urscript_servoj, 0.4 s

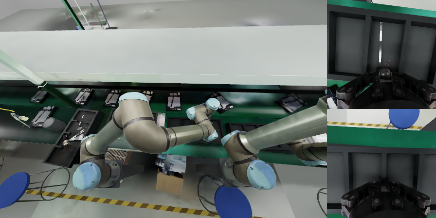R joints 17 -65 136 -162 -91 -69, 244 -760 51, 0 0 -100, 6 100 0, 15. L joints 18 -38 71 -125 -90 -72, 367 -273 79, 0 0 -100, -2 100 0, 32. Camera 43 9 916, 49 4 -87, -1 -100 -5
servoj([0.2928, -1.1328, 2.3753, -2.8307, -1.5799, -1.2054]) # right
rq_move(211) # right
servoj([0.3214, -0.6557, 1.2454, -2.1754, -1.5739, -1.2557]) # left
rq_move(161) # left

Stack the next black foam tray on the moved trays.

servoj([0.2912, -1.1364, 2.3758, -2.8282, -1.5736, -1.2061]) # right
rq_move(255) # right
servoj([0.3210, -0.7284, 1.2235, -2.0844, -1.5738, -1.2561]) # left
rq_move(254) # left
